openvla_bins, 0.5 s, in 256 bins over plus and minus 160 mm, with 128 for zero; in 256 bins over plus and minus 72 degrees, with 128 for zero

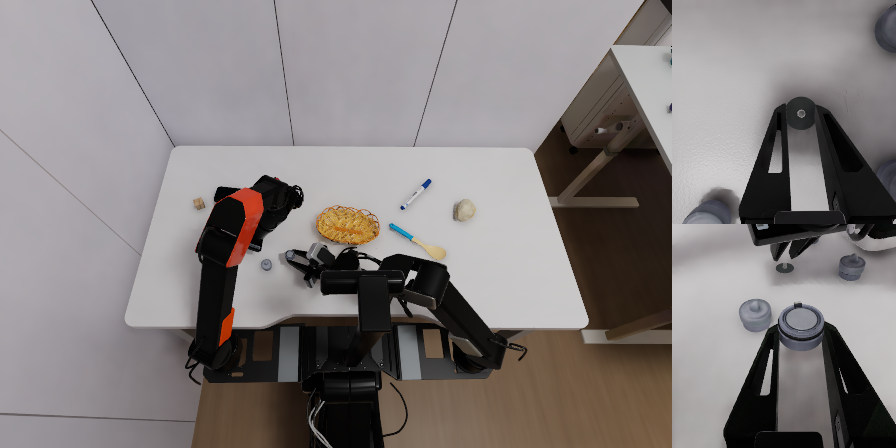R -115 87 965, -89 -30 34, 43 -78 45, 25. L -259 49 1017, -60 40 69, 2 -86 52, 19. Camera 937, 1 -49 -87

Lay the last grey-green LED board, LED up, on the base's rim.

128 128 128 128 128 128 0 127 127 127 132 163 87 49
